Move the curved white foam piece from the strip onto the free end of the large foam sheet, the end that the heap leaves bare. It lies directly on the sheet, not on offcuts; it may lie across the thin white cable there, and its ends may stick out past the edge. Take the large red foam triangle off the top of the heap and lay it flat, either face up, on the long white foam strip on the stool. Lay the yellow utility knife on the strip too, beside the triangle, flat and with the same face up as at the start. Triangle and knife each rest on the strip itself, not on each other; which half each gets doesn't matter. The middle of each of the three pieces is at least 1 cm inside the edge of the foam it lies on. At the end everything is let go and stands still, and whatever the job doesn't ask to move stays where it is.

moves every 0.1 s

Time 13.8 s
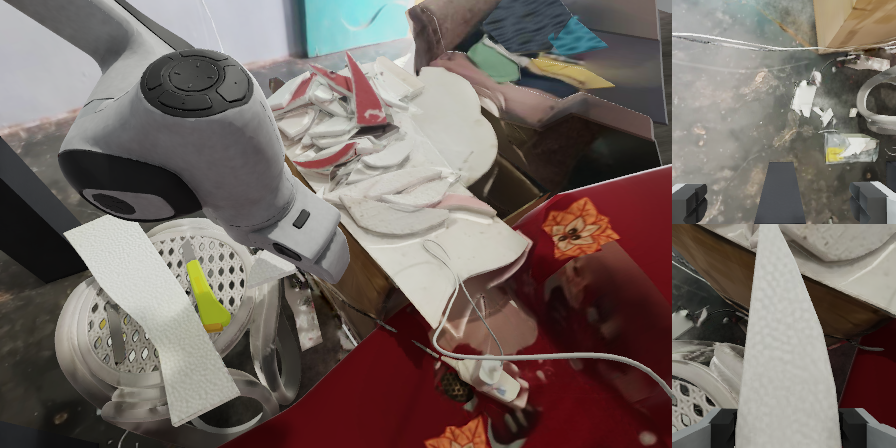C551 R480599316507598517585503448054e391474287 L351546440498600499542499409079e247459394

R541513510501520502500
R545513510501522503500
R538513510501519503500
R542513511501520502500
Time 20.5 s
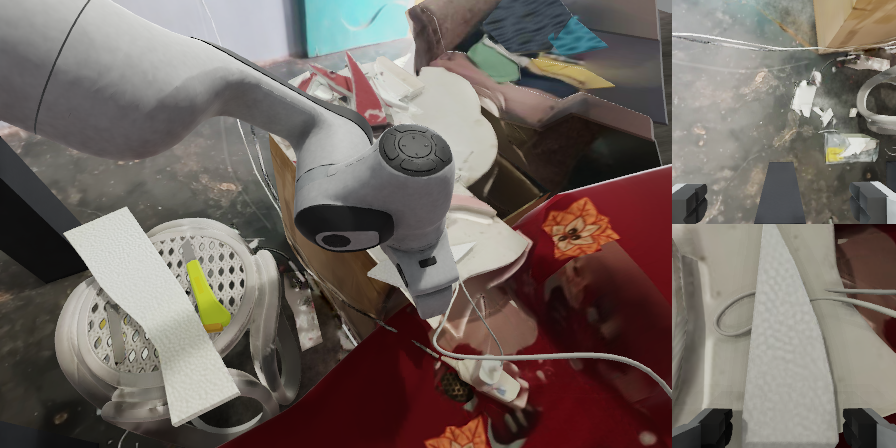C551 R527621323515598514526510404063e415519295 L351546440498600499542499409079e247459394

R494454507506492494500
R491441517509487490500
R487436524511484488500
R485446532512482487514
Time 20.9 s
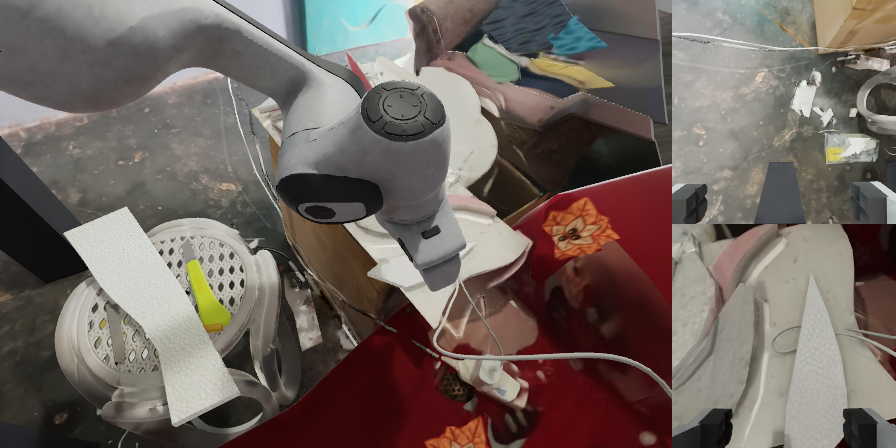C551 R526606330522594525539515409067e412508294 L351546440498600499542499409079e247459394

R485458536513481486514
R488472538512482487507
R493481537511484487500
R498488528509488489500
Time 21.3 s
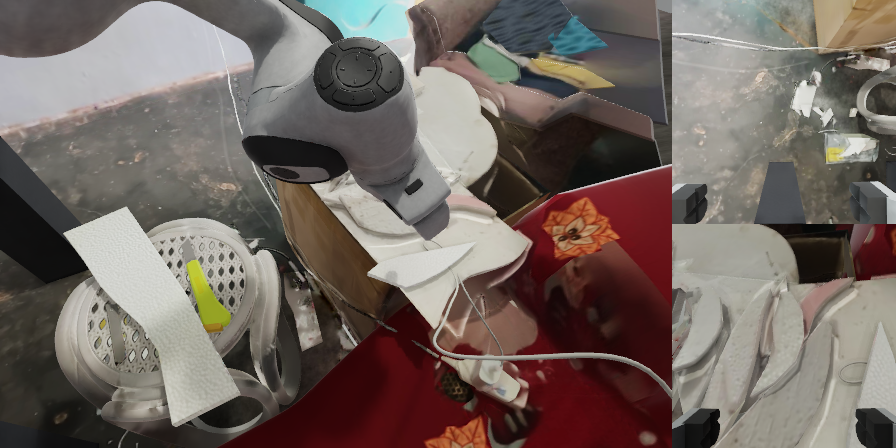C551 R521596342527588539556519419078e409499292 L351546440498600499542499409079e247459394

R501489529509488489500
R502487531509487489500
R503487527508489490500
R505485531510488489500
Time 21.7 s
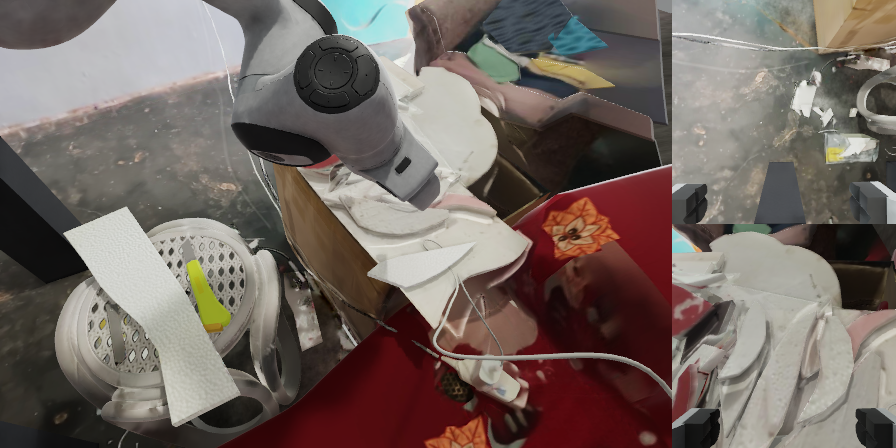C551 R517592355529581552570519431078e410498290 L351546440498600499542499409079e247459394

R507484534511488488500
R509487530510489489500
R511490532510489488500
R512493535511489488500
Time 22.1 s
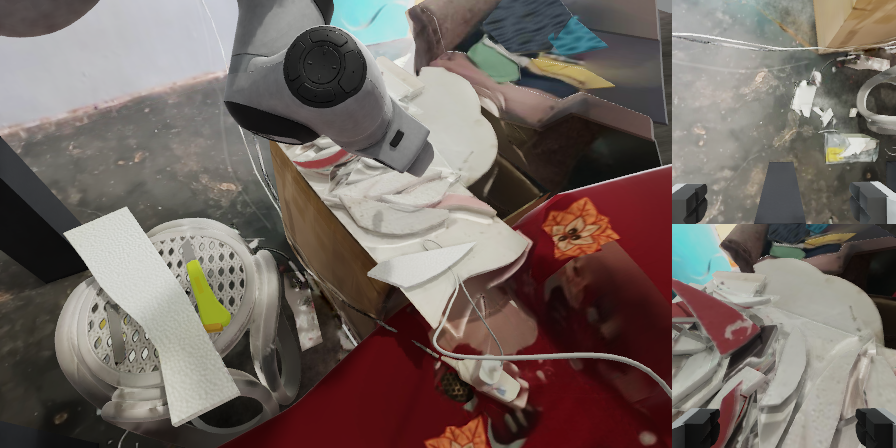C551 R514587367528573563581517444078e411499288 L351546440498600499542499409079e247459394

R515498531510491489500
R516501533511491489500
R518504536512490488500
R519504531511492489500
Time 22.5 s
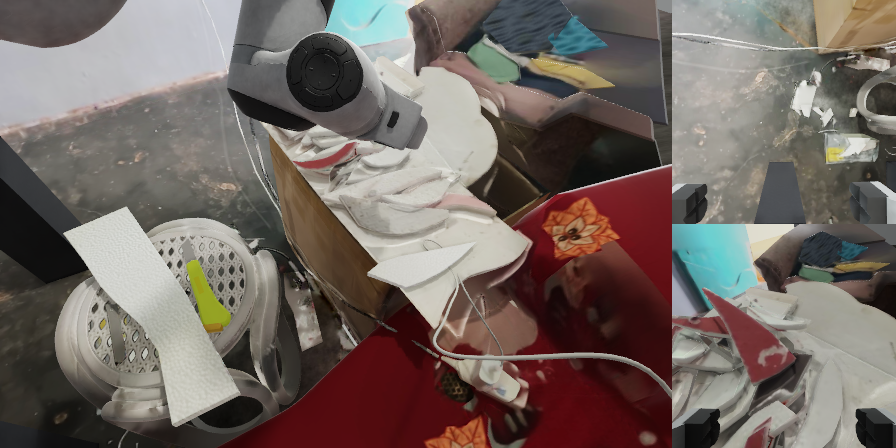C551 R512585379525564573590513458078e413504289 L351546440498600499542499409079e247459394

R520506533512491489500
R520508535512490488500
R520508531512491490500
R520509530512491491500
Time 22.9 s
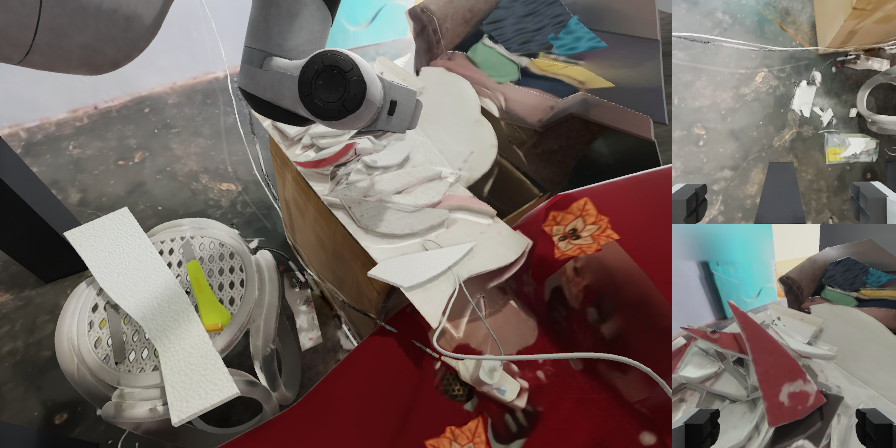C551 R512585390521556580595508469078e415511290 L351546440498600499542499409079e247459394

R521509526511492491500
R521509523510493491500
R520509519508495492500
R519509512505497494500
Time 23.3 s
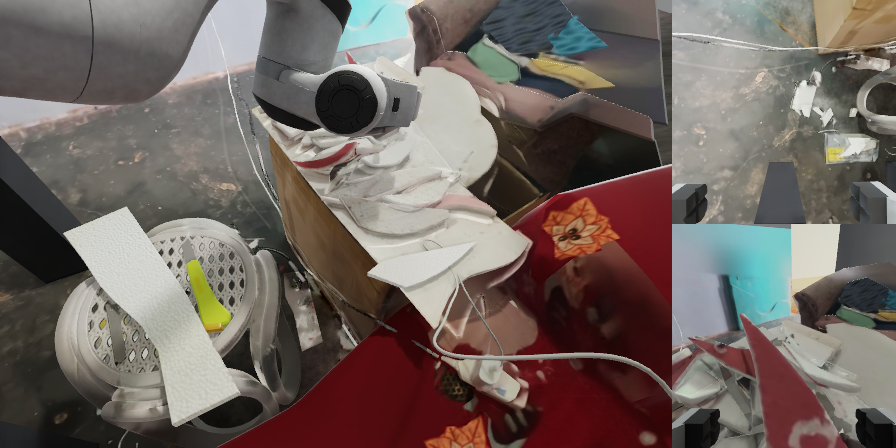C551 R512585399517547587598504479078e416521293 L351546440498600499542499409079e247459394

R518508508504498494500
R517507506504498494500
R517507504504498495500
R516508503503498495500
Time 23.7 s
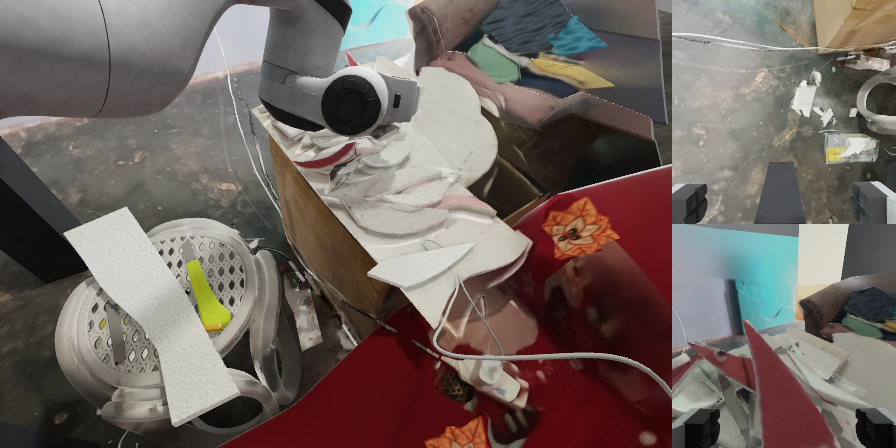C551 R512586404515543589599501483078e415528296 L351546440498600499542499409079e247459394

R516509502503498495500
R516509502503498495500
R515509501503499495500
R515509497502500496500
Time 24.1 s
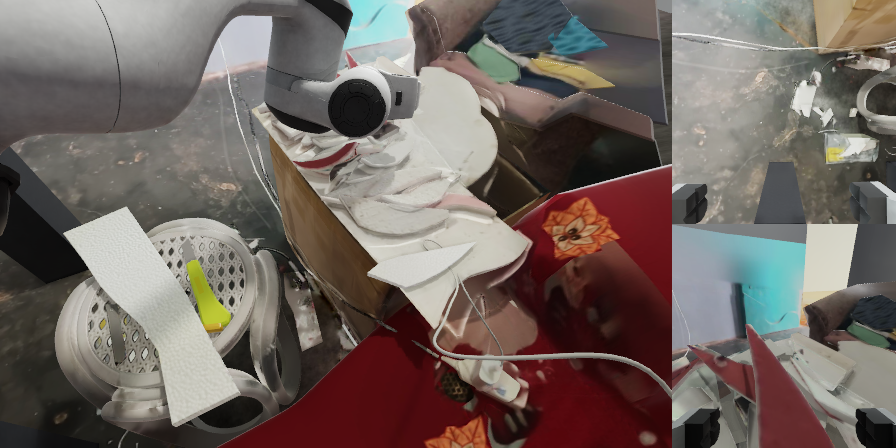C551 R513586407513540591599499487078e414534298 L351546440498600499542499409079e247459394

R515509494501501497500
R514508492
R514507490
R513507490
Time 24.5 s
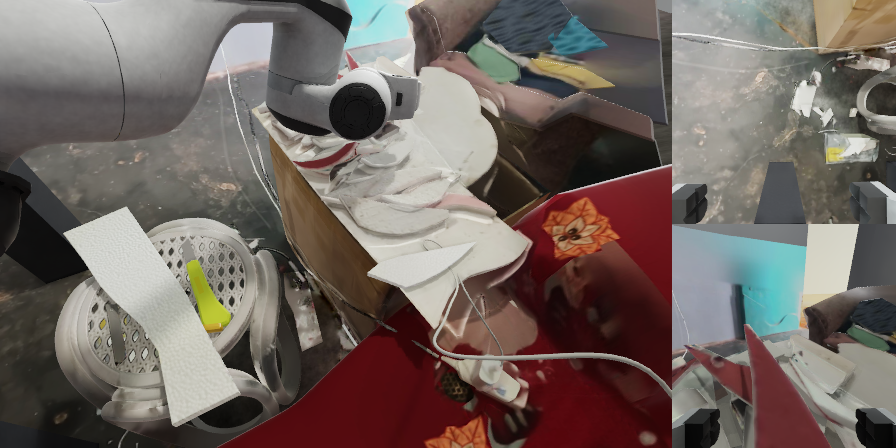C551 R513586408513539591599497487078e413537300 L351546440498600499542499409079e247459394

R513507490
R512505491
R512500492
R510493495
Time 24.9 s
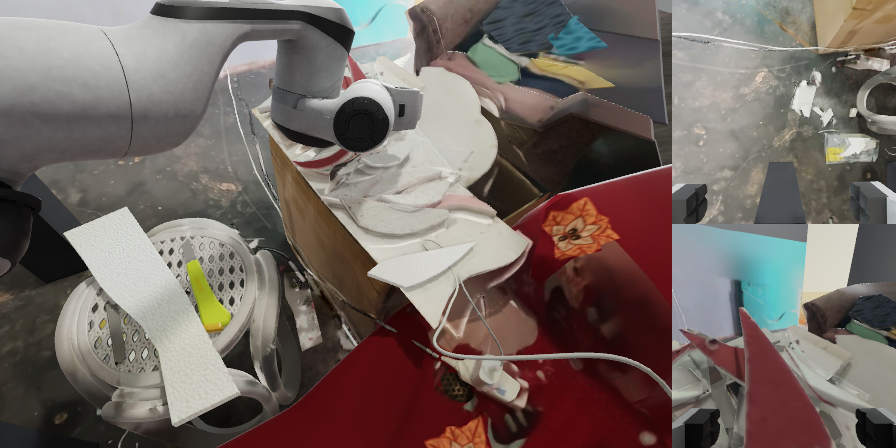C551 R515591406513540591599497487078e413542300 L351546440498600499542499409079e247459394

R507489498
R503490501
R500494502
R498498502
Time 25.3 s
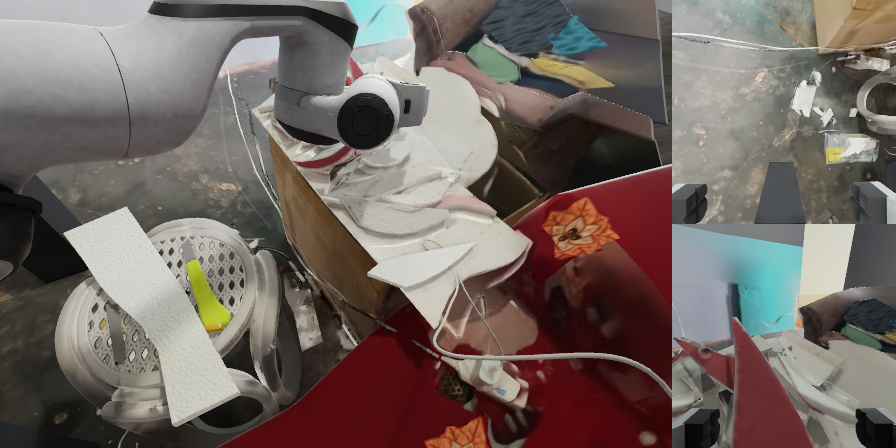C551 R517588405515539591599496486078e413542300 L351546440498600499542499409079e247459394

R497501501
R498501500
hold
hold
hold
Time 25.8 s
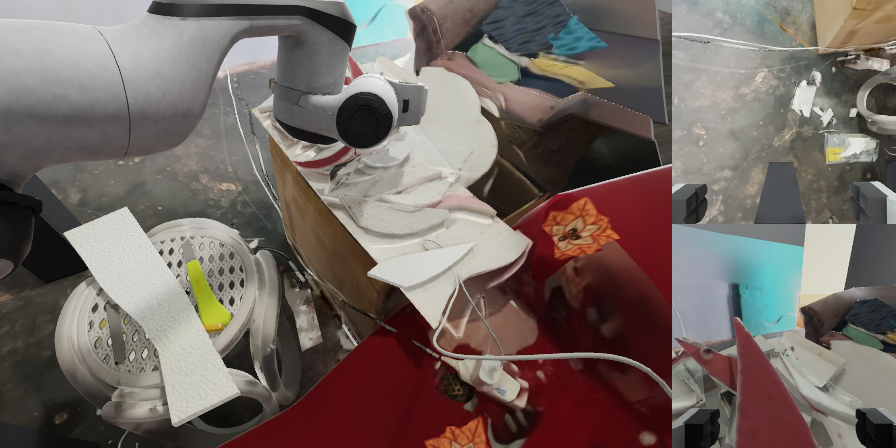C551 R516588406514539591599496486078e413542300 L351546440498600499542499409079e247459394

hold
hold
R501499498
R502499498
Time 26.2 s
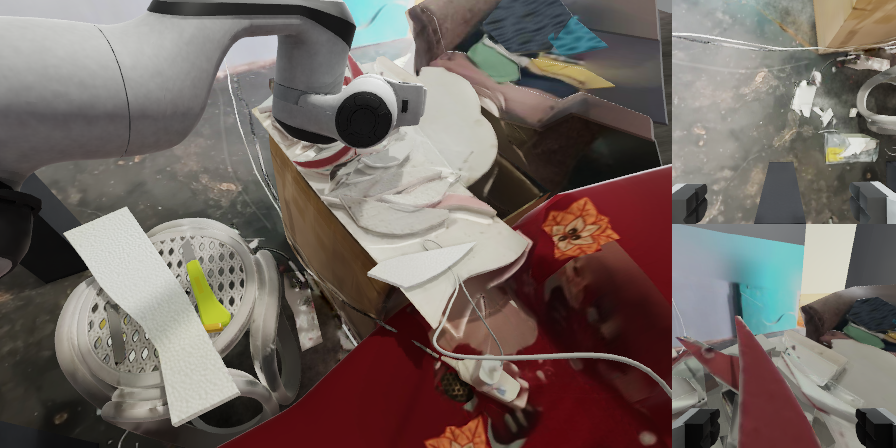C551 R516588406514539591599497486078e413542300 L351546440498600499542499409079e247459394

R502499498
hold
hold
hold
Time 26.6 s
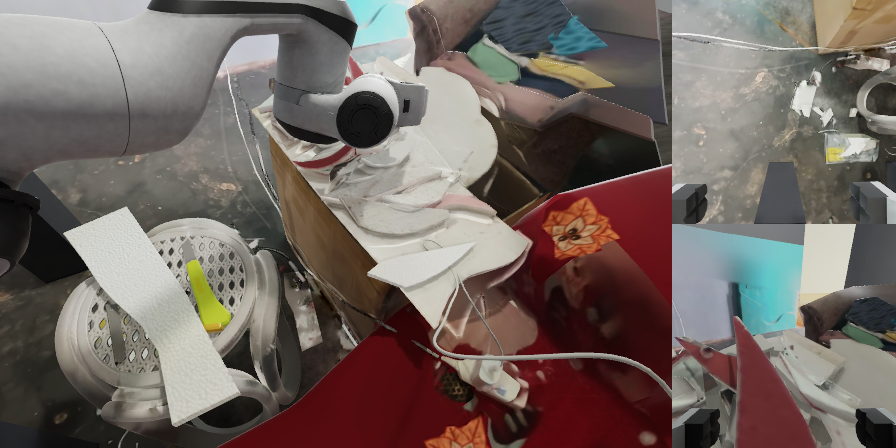C551 R516588405514540591599497486078e413541299 L351546440498600499542499409079e247459394

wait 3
R500505499
R500511497
R500515496
R501517494
R501517494
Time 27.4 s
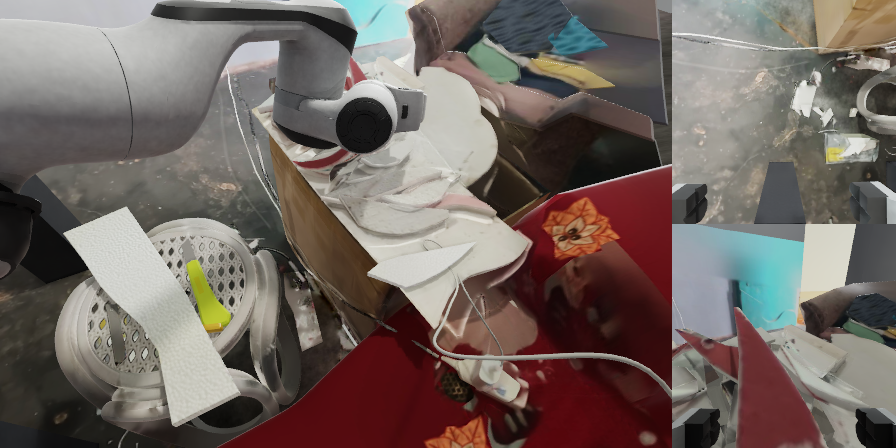C551 R516591404514541590599497486078e413542299 L351546440498600499542499409079e247459394

R502517494
R502515495
R501513496
R502511497
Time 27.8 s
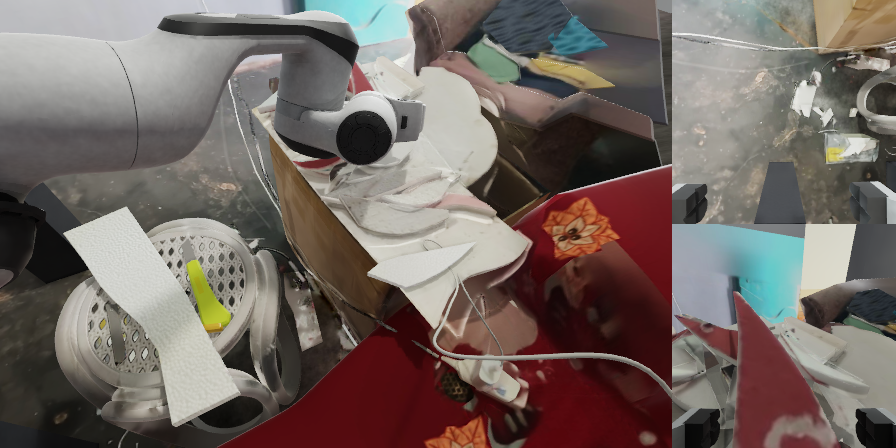C551 R516595403514541590599497486078e414543298 L351546440498600499542499409079e247459394

R502510497
R502510497
R502509497503501499500
R503509497503501499500
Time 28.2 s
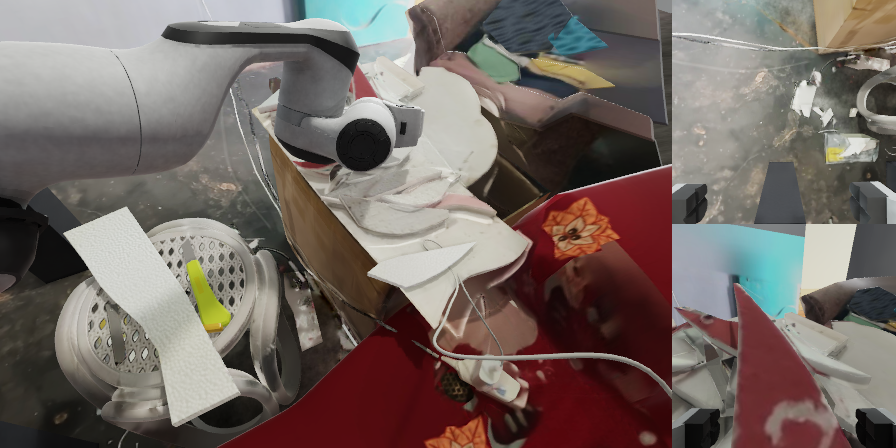C551 R516597402514542590599497486078e414544298 L351546440498600499542499409079e247459394

R503508498503501499500
R503508498
R503507498503501499500
R503504499503501499500
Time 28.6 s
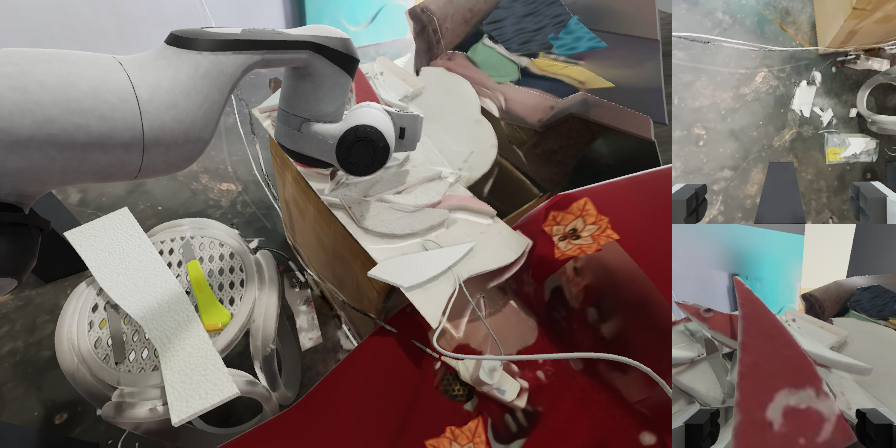C551 R516599402514542590599498486078e414545298 L351546440498600499542499409079e247459394

R504503499503501498500
R504502499503501498500
R504501499503501498500
R504501499503501499500
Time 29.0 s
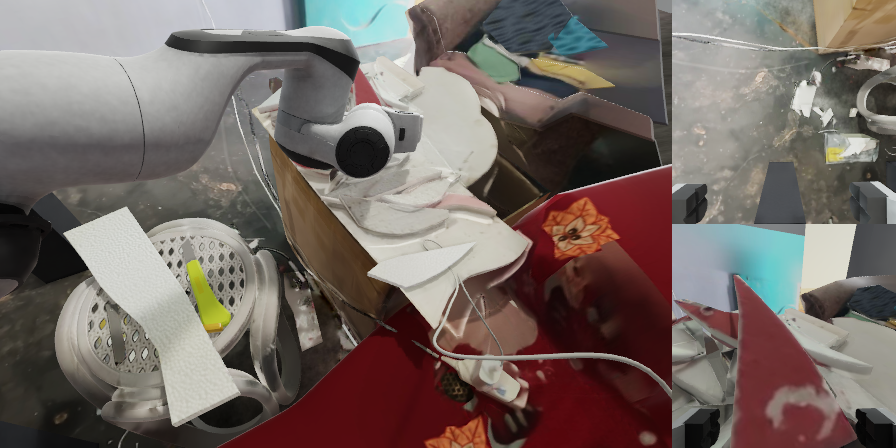C551 R516599402514541590599497486078e414545298 L351546440498600499542499409079e247459394

R503501499503501499500
R503501500
hold
hold
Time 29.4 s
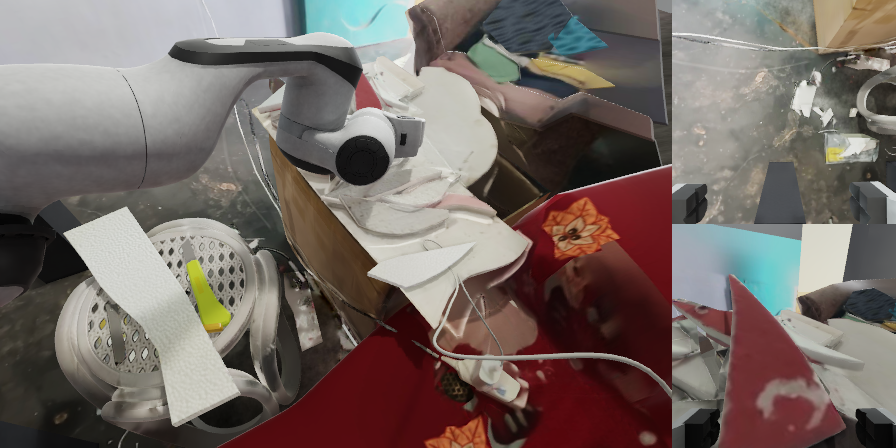C551 R517600401516539591599497485078e413547298 L351546440498600499542499409079e247459394

R498498503
R497498504
R497498504
R498499502
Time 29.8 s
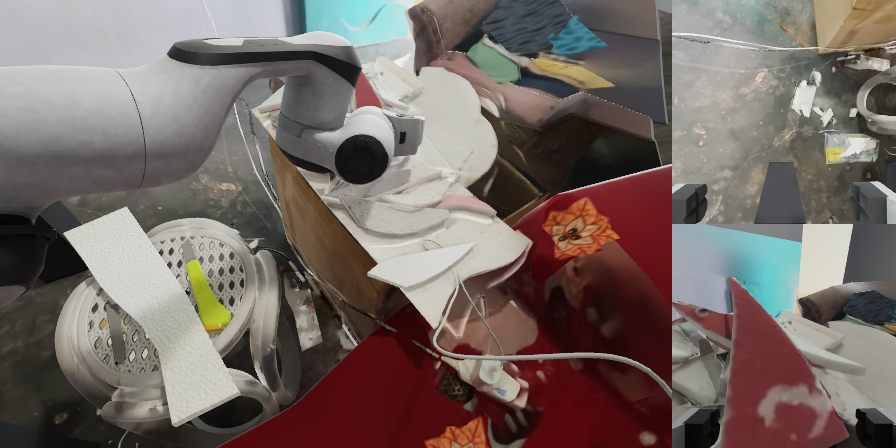C551 R517599402515539591599496485078e413548299 L351546440498600499542499409079e247459394

hold
R500502498
R500502498
R500501498
R500501498
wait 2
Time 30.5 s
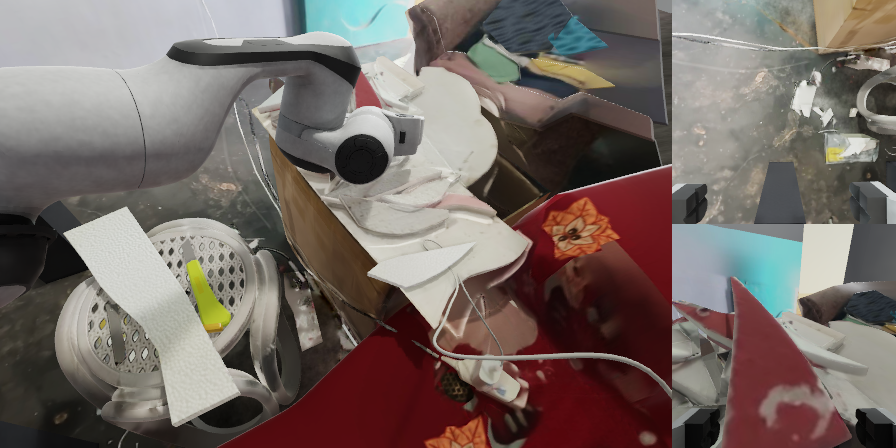C551 R517600402515539591599496485078e412548299 L351546440498600499542499409079e247459394

hold
R500500499499500501495
R500500499499500501495
R499499500500500501494
R499499500500500501494
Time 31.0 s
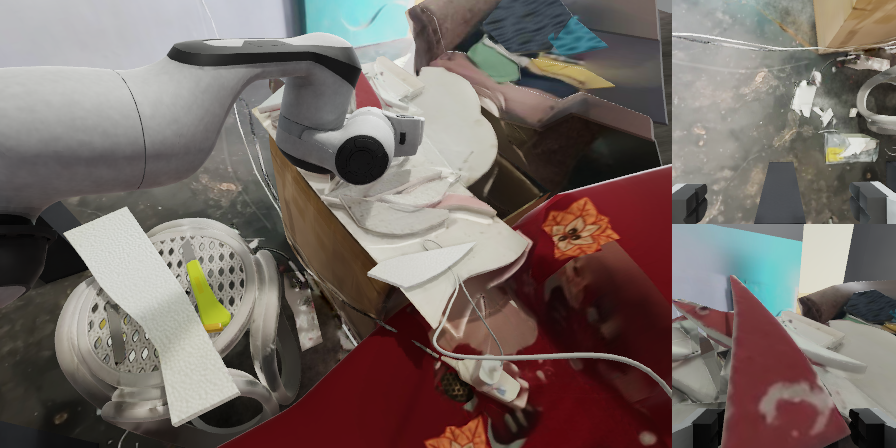C551 R517600401515539591599496485068e413548299 L351546440498600499542499409079e247459394

R499499500500500501495
R500498500500500500494
R500498500500500500495
R500498500500500500495
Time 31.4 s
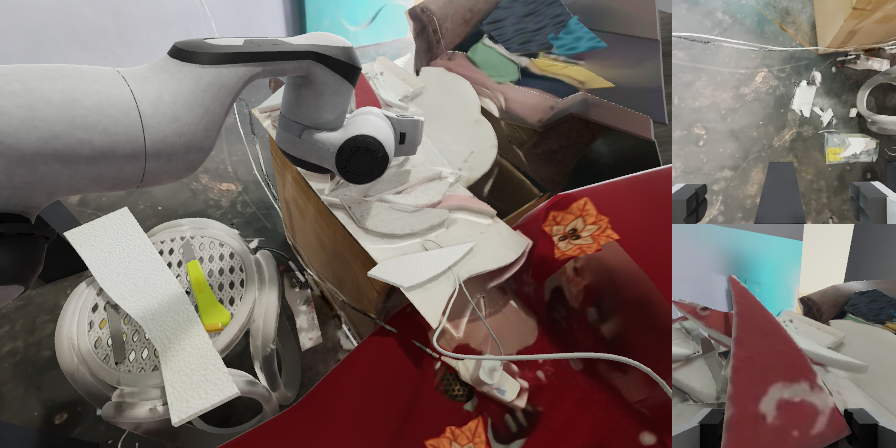C551 R516600401515539591599497485064e413548298 L351546440498600499542499409079e247459394

R500499500500500500507
hold
hold
hold
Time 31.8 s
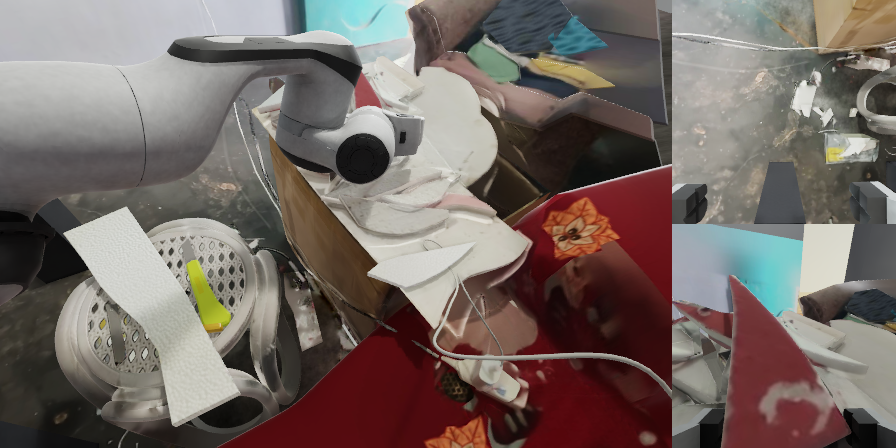C551 R516600401514539591599497486064e413546298 L351546440498600499542499409079e247459394

hold
R494479494
R487458487
R475455478498498499500e524400459
R463457470495495498500e521394451
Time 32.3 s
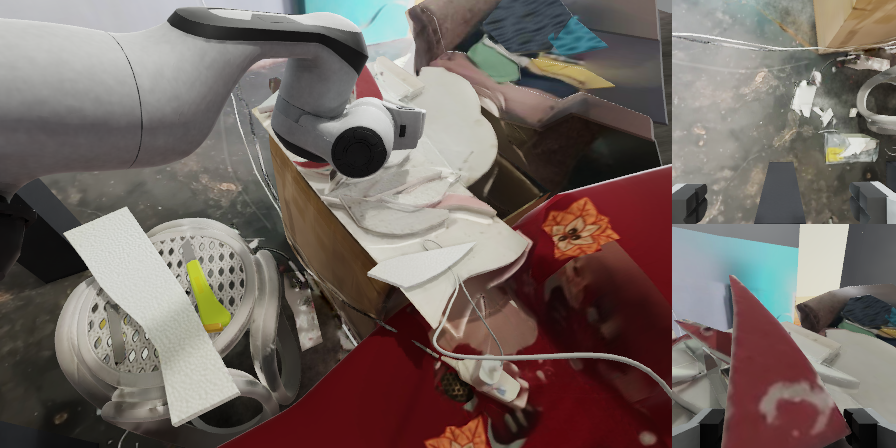C551 R515592400516537592599498484064e417535294 L351546440498600499542499409079e247459394

R453467463492492498500
R459484468492493498500
R458497467492493498500
R459504469493494498500
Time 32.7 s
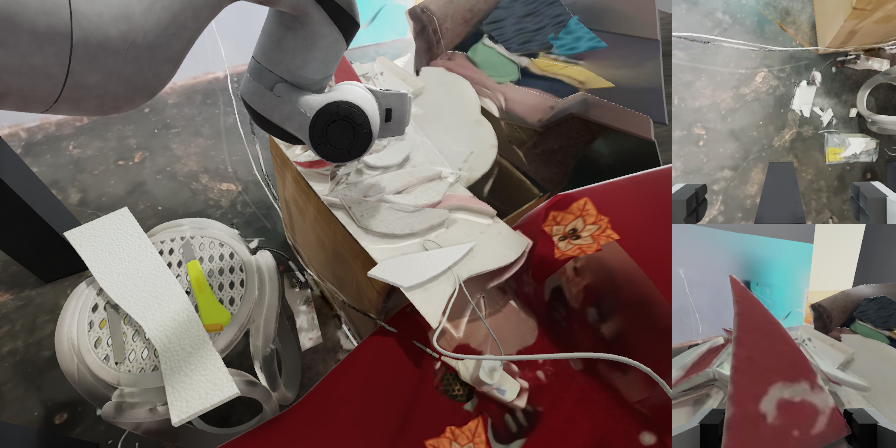C551 R504585391510542590600496491064e420512282 L351546440498600499542499409079e247459394

R458506469494494498500
R468503476495495498500
R468499475496495497500
R468497474496496496500
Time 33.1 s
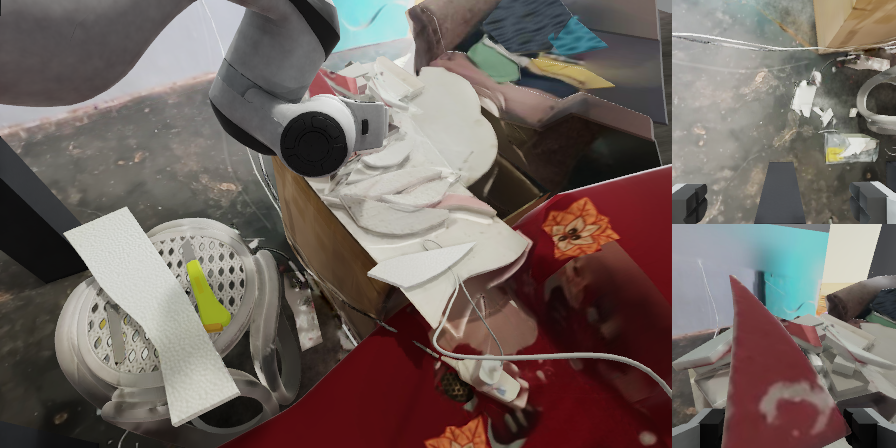C551 R494587384504546589600496497064e419503275 L351546440498600499542499409079e247459394

R464496471496495496500
R472496477496496497500
R472496476496496497500
R471495475496496496500
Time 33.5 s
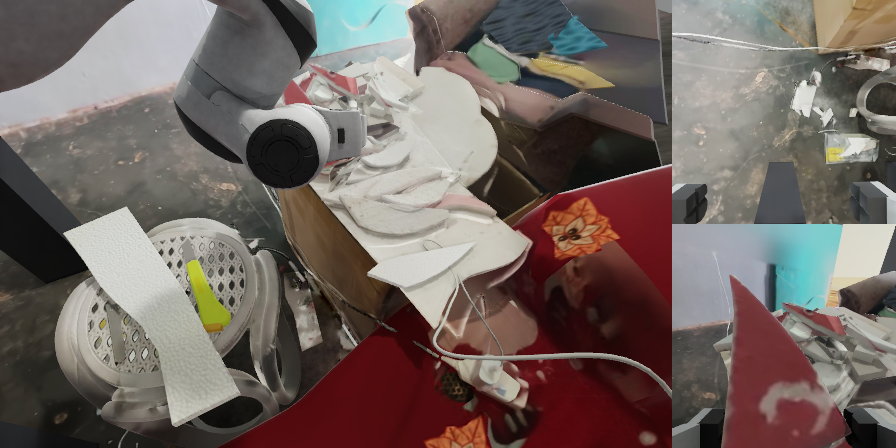C551 R485588377501550587600496501064e417496269 L351546440498600499542499409079e247459394

R467496473496495496500
R474495479497496496500
R474496478497496497500
R473496477497495496500
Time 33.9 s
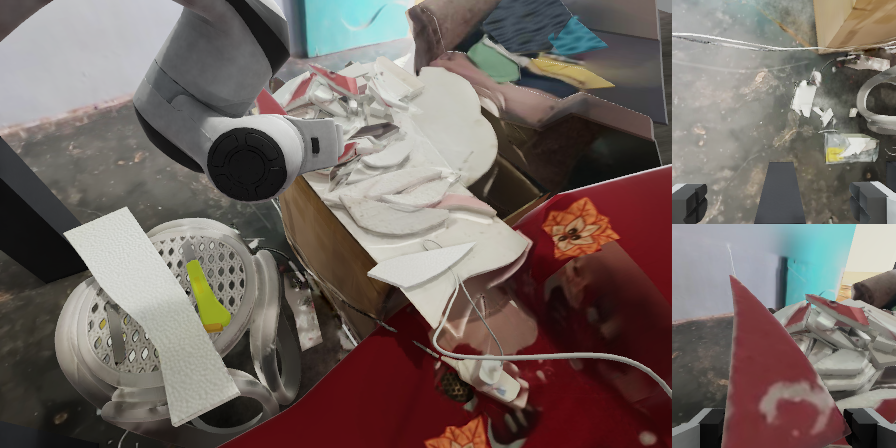C551 R474588368497553584600495507064e413488264 L351546440498600499542499409079e247459394

R469497475497495496500
R477495481498496497500
R476495480498495497500
R475495479498495496500
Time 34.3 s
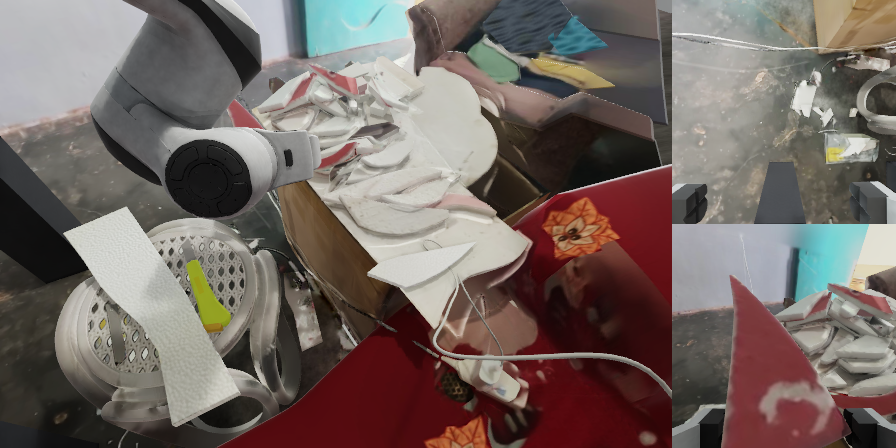C551 R464590361494557582599494512064e410483261 L351546440498600499542499409079e247459394

R470496476498494496500
R477495482499495497500
R476495481499495497500
R476495481499494497500
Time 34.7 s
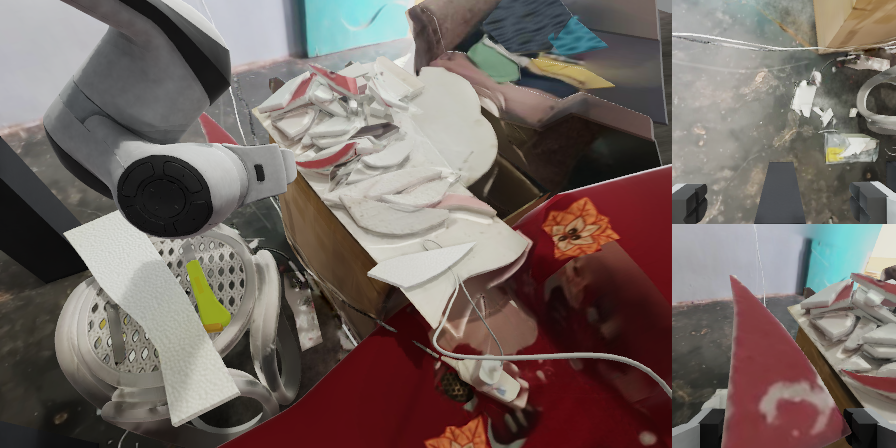C551 R455592353491561579598494516064e406478258 L351546440498600499542499409079e247459394

R472495479499493497500
R479494485500495497500
R478493484500495497500
R477494483500494496500
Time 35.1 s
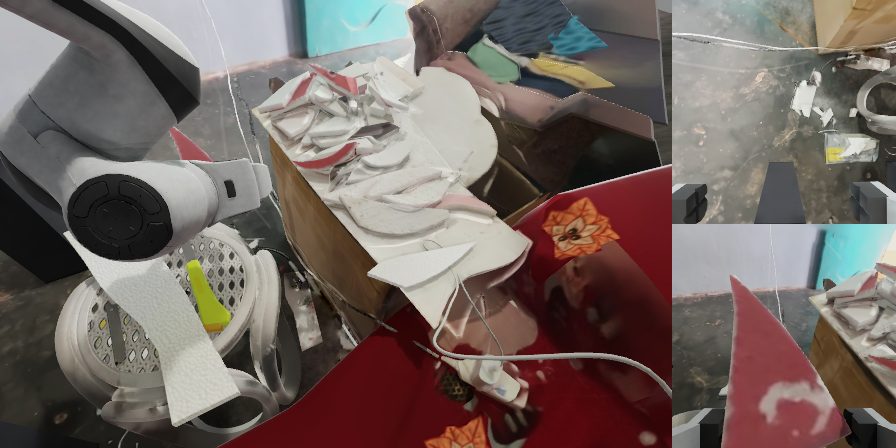C551 R445594345487564576598494521064e401473256 L351546440498600499542499409079e247459394

R473495480499493496500
R480493486500495496500
R479493485500495497500
R478493484500494496500
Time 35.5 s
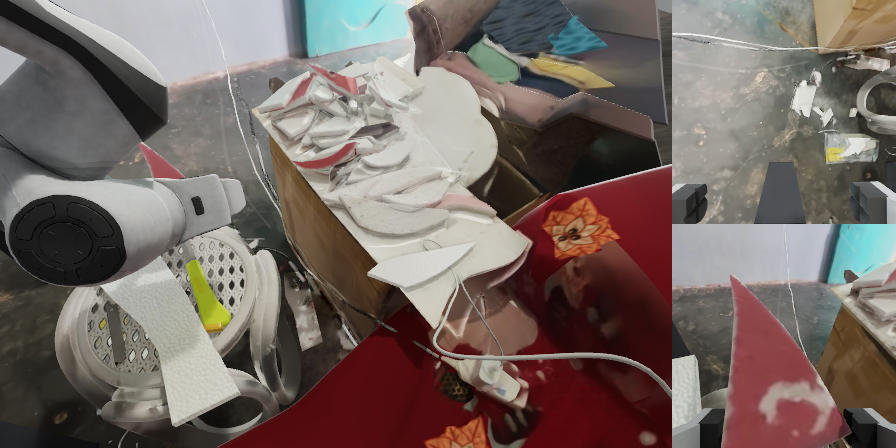C551 R437596338484567573596494526064e397470255 L351546440498600499542499409079e247459394

R474494482500493496500
R482493488500494496500
R481494487500494496500
R480495486500494496500
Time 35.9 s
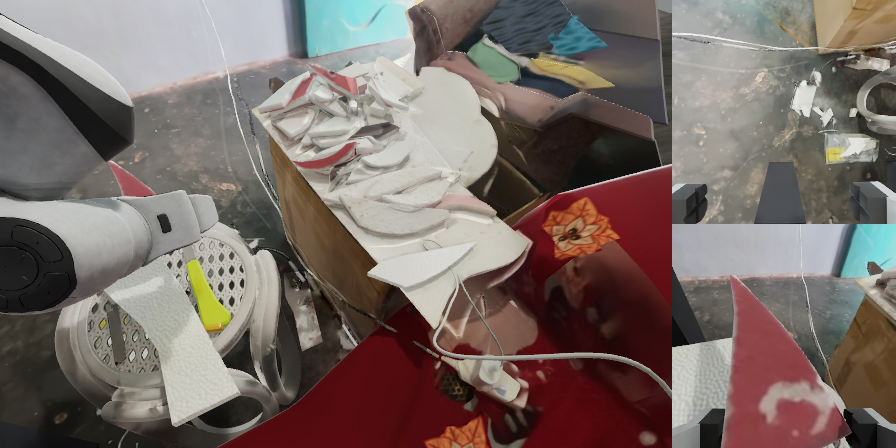C551 R427598330481570569595495532064e392466255 L351546440498600499542499409079e247459394

R477497485500493496500
R476504484500493496500
R479509486500493496500
R488506495501495497500
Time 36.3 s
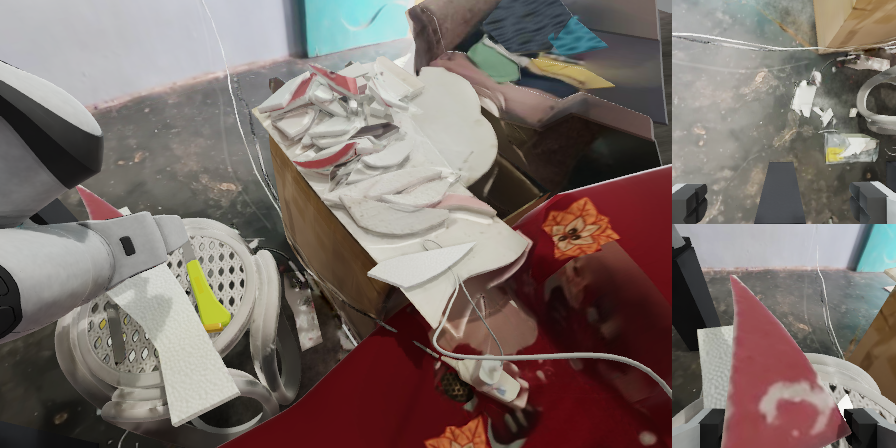C551 R416602322477572565593496537064e388464255 L351546440498600499542499409079e247459394

R496509500502496497500e509505501
R502512503502498496500e516510500
R507510506502499496500
R506514509502499497500
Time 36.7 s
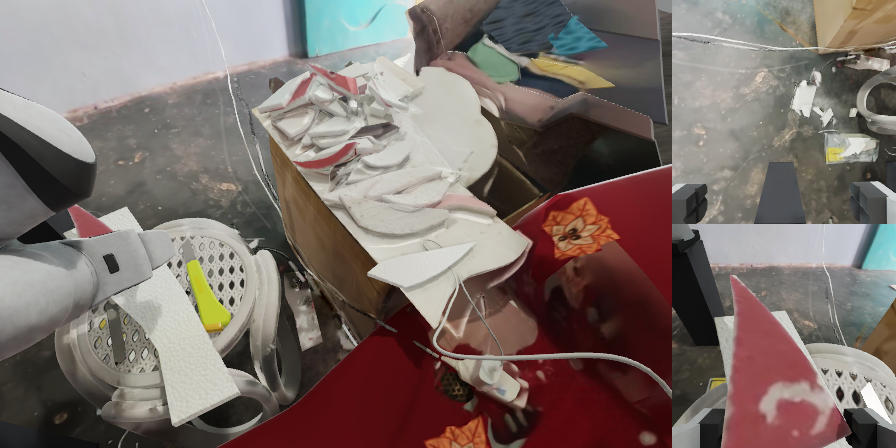C551 R413605318477573565592495538064e389464255 L351546440498600499542499409079e247459394

R507516512503498497500
R508514515503498498500
R509515515503498498500
R511514516503499498500
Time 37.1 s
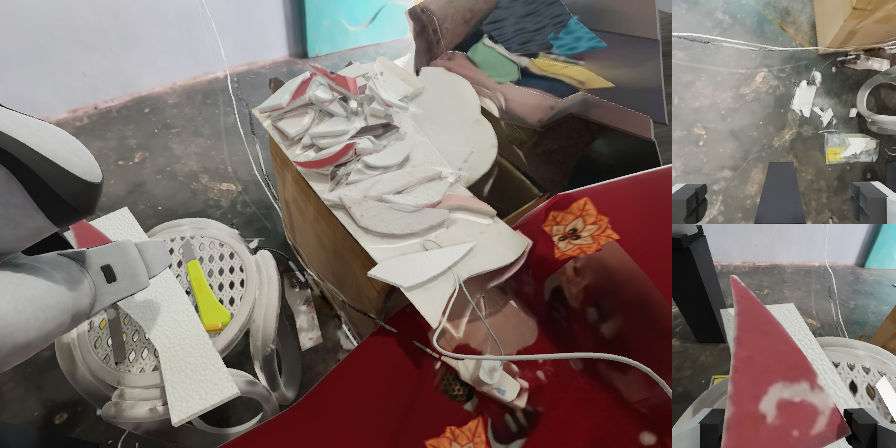C551 R411608317477573564592495539064e392466254 L351546440498600499542499409079e247459394

R513512517503499497500
R514512518503499497500
R515512518503499497500
R516510518503500498500
